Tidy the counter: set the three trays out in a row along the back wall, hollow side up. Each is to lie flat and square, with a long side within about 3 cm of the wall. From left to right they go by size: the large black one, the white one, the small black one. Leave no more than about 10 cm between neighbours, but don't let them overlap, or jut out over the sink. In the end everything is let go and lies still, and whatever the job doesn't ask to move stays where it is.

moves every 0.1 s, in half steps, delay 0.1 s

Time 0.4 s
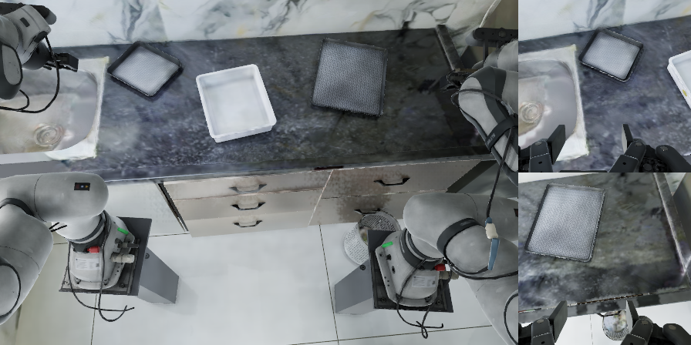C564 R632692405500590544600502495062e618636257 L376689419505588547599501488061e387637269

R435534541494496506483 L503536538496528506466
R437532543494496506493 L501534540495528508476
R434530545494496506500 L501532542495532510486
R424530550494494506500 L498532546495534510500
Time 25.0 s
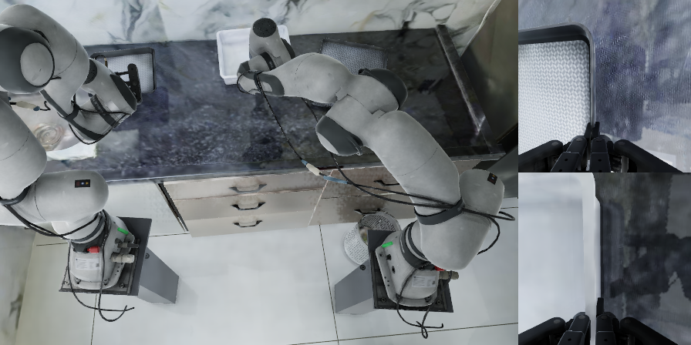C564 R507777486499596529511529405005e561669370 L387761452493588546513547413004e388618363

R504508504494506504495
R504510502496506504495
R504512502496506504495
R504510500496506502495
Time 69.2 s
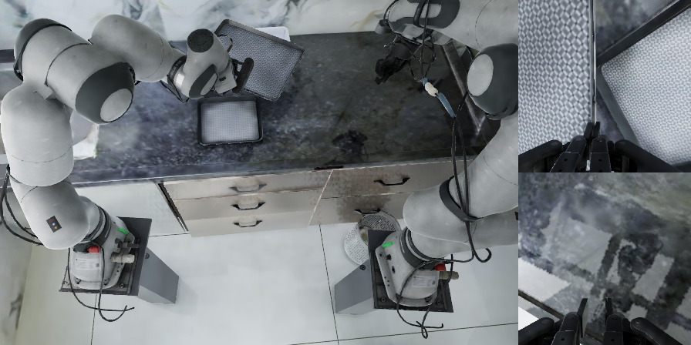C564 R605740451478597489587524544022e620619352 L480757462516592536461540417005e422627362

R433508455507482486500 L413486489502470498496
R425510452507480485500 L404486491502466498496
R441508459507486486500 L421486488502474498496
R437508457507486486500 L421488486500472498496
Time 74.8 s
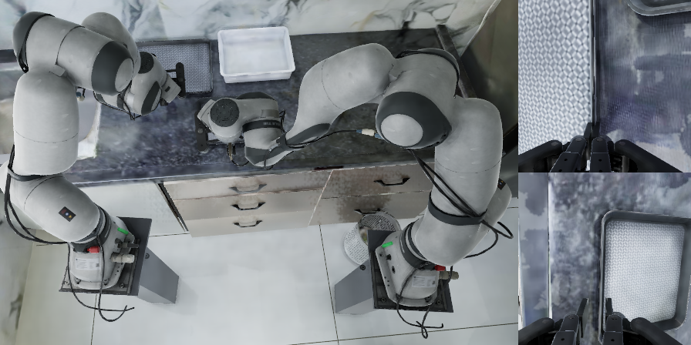C564 R482762409497593537490463592022e575633353 L418782471497592540507540409005e414636380

R496502500 L500506496
L500506496
L500506496
L500506496
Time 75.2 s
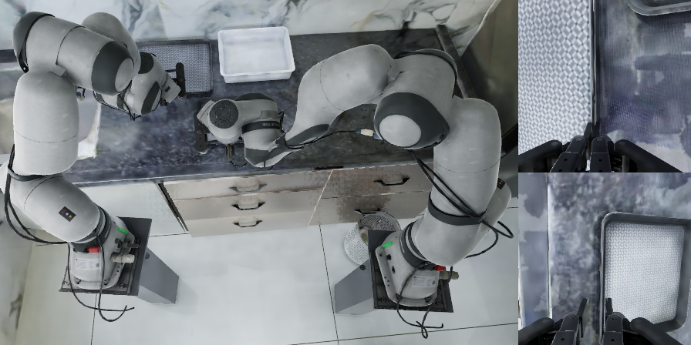C564 R481762409497593537491463592022e575634353 L418783471497592540507540409005e414636380

L500506496
L500506496
L500506496
L500506496
L500506496
L500506496
L500506496
L500506496
R499518508 L500498496500498500536
R499536516 L500492496500498500536
R496556524 L501468484500498500534
R494572530500504500500 L500448468496500502524
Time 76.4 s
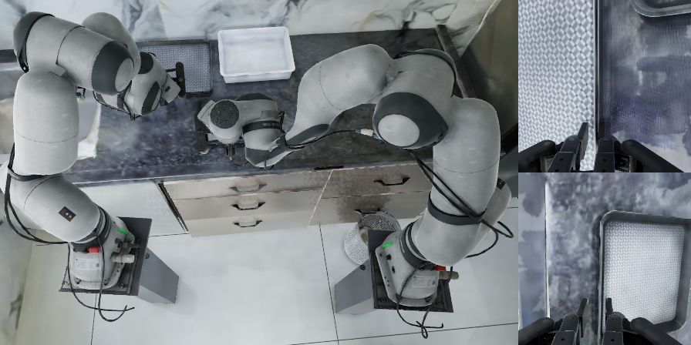C564 R481764410497593537490462592022e574635354 L418782472497591542508542409021e414636380

R490566525 L498424452496500502515
R488556521 L492402441494500502505
R487542515 L489390435494500502500
R487530513 L479388428492500501500
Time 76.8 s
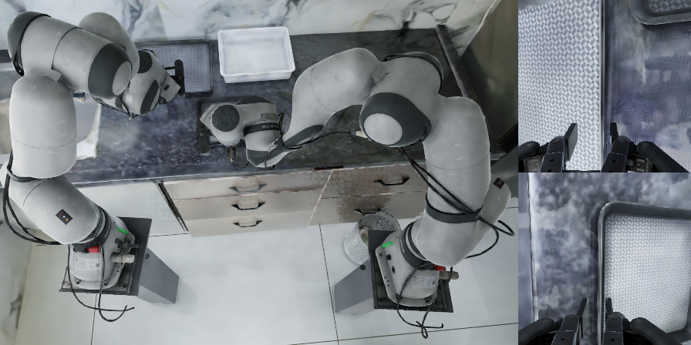C564 R482773413497593537491463592022e571640357 L418775470496590544507544410041e415632374

R489524511 L472392424490500499500
R491520511 L468402421488500497500
R493518510 L460412421488500495500
R493518508 L452422420488502495500
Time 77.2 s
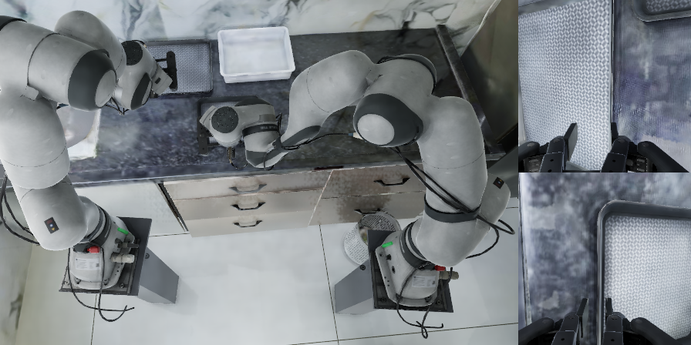C564 R481776414497593537492463592022e569642359 L413759465494589545508545411041e412622360

R493516508 L452432420486504495500
R494514506 L450450422485502493500e404452414
R494512506 L451466426485502493500e418462424
R496510504 L453478430485502493500e433472435
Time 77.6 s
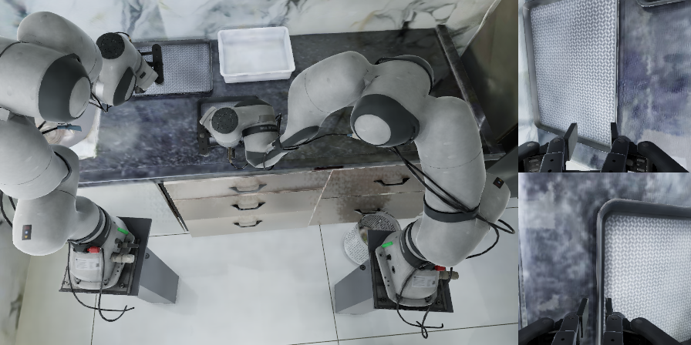C564 R481778415497593537492463592022e569644359 L405748461493588546507547412041e406616348

R496508504 L455488434485504493500e444478444
R496506504 L458496441485504493500e455484454
R496506504 L468504447484504495500e465488465
R496504504 L479512454484504495500
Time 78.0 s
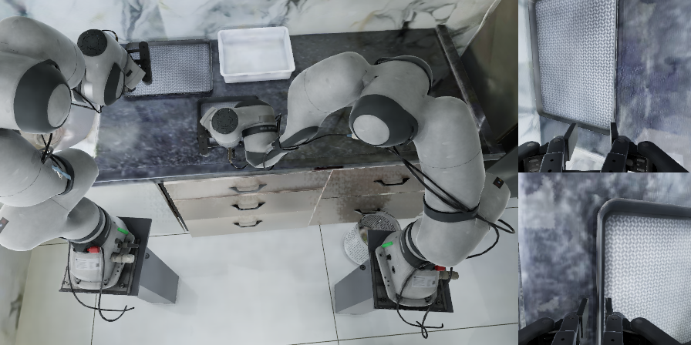C564 R481779415497593537492463592022e568644360 L398742457495589546508546412041e401613341

R496506504 L495520463484502497500
R496508504 L500522470486502497500
R498510504 L504522472486502499500
R498510504 L504522474486502499500
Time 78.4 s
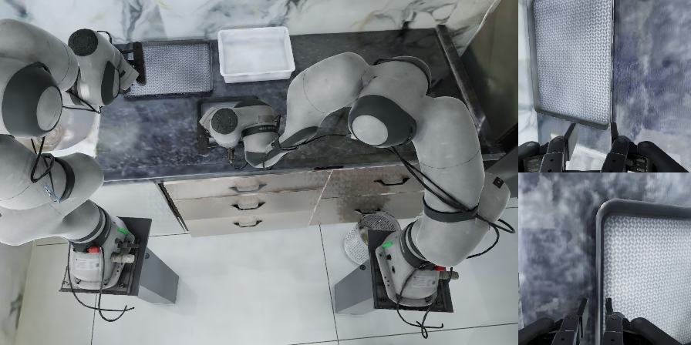C564 R480779416497593538492462592022e568645360 L396741455496589545508545411041e398612338

R500508504 L502522474486502499500
R500506502 L502522476488502499500
R500506502 L502518480490502499500
R500506502 L501514486494500500500
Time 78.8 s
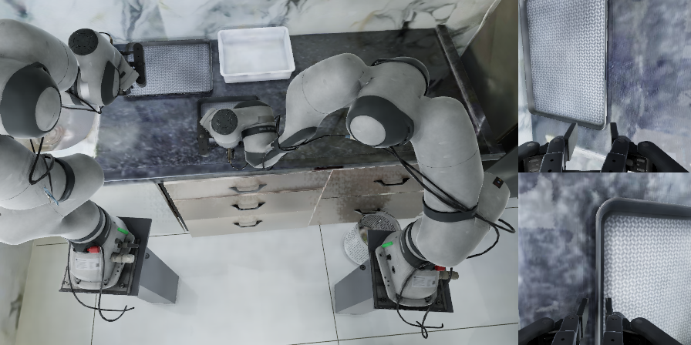C564 R480781416497593537492462592022e567646360 L397743453496591542508542410041e398612338

R498506502 L501508492
R498506504 L500504498
R498506504
R500508502
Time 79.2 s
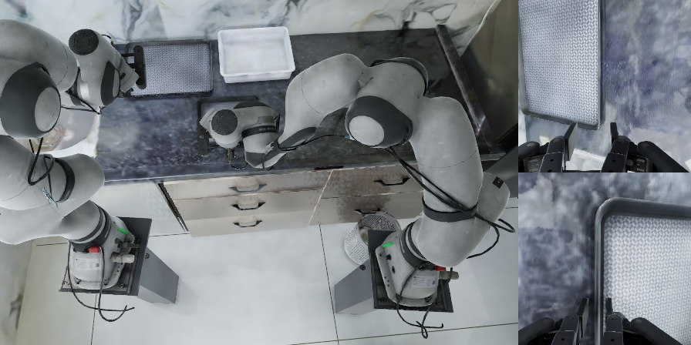C564 R480781417497593538492462592022e567646360 L397744451496591540508540409041e398612338

R500508502
R502508500
R502508500
R502508500
R502508498
R502508498
R502508498
R502508498
R502508498498500500478
R502508498498500500478
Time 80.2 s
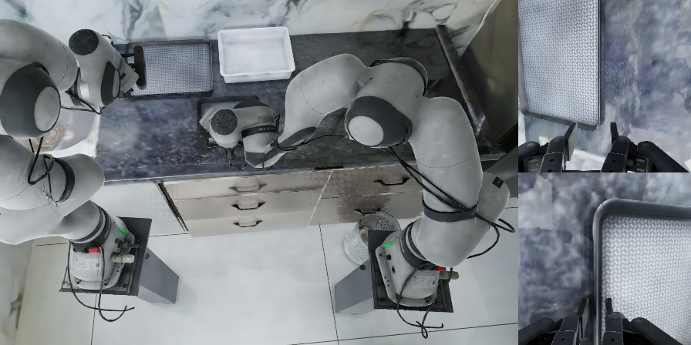C564 R480781417497592538492462592021e567647360 L397744451496592540508540409041e398612338

R502508498498500500480
R502504500498500500490
hold
hold
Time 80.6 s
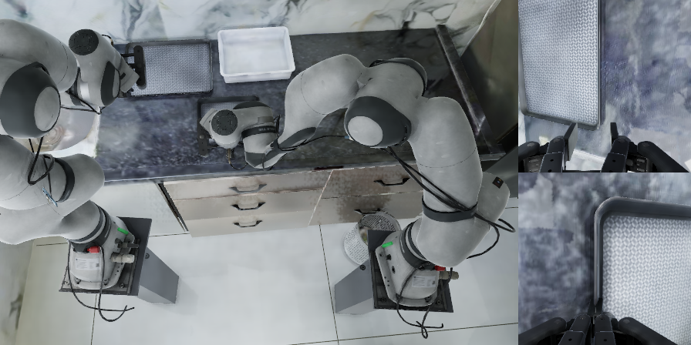C564 R480782417497593538492462592004e567647361 L397744451496591540508540409041e398612338

hold
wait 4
R502478500
R502456500500500500496
R502420500502500500496
